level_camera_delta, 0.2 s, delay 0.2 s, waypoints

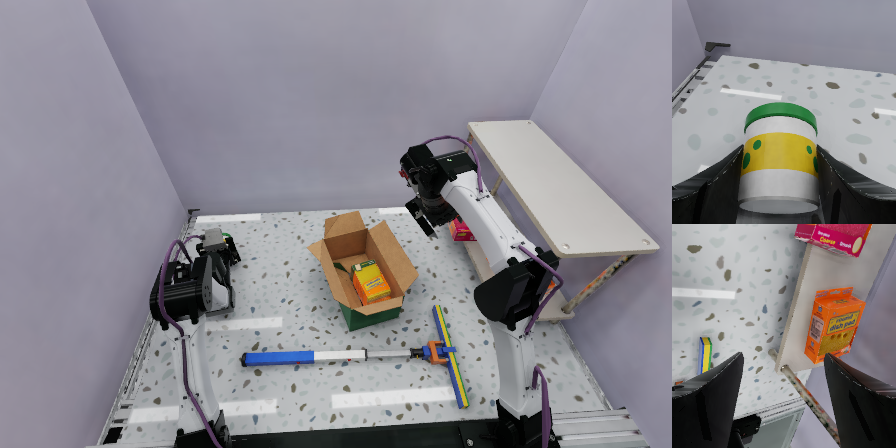R 284 578 536, 37 84 40, 82 -50 28, 66. L -377 780 640, -27 1 96, 96 -2 27, 56. Camera 812, 0 73 69, 100 0 0

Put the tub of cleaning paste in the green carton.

R500500501 L511481511509507504494
